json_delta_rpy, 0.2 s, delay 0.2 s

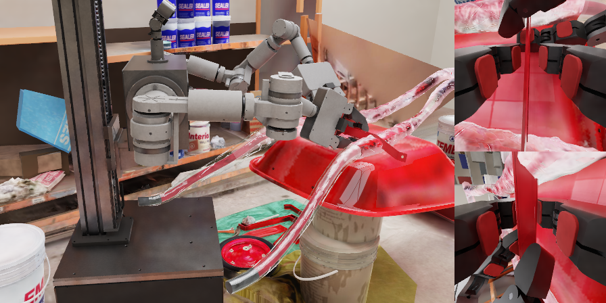R 783 46 731, 76 45 -46, -40 -23 -89, 38. L 731 75 742, 32 -59 -74, -89 -46 -1, 38. Base. Head 0 38. Camera 153 -1396 1218, 10 93 -34, 99 -10 0

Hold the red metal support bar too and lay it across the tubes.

{"right": {"position": {"x": -2.0, "y": -3.5, "z": 2.2}, "rotation": {"roll": -0.1, "pitch": 0.1, "yaw": -0.1}, "grip": 0.56}, "left": {"position": {"x": -1.5, "y": 2.4, "z": 3.0}, "grip": 0.56}}
